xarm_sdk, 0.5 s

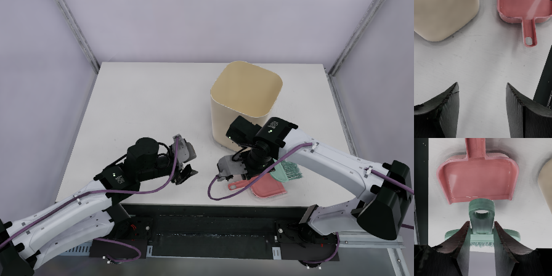R 170 -148 138, 6 3 -100, 95 30 7, 24. L 175 69 150, 40 -83 -40, -92 -39 -9, 54. Camera -122 13 835, 50 2 -87, 2 -100 -1
right.set_servo_cartesian([170.2, -147.5, 137.6, 176.1, -0.6, 107.8])
right.set_gripper_position(208)
left.set_servo_cartesian([174.7, 69.2, 150.2, -166.8, -65.8, -78.9])
left.set_gripper_position(476)

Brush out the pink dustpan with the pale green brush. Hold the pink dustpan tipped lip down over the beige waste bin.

right.set_servo_cartesian([159.4, -106.5, 112.9, 178.4, -1.0, 108.1])
right.set_gripper_position(0)
left.set_servo_cartesian([171.9, 99.6, 137.2, -169.5, -63.2, -75.2])
left.set_gripper_position(472)
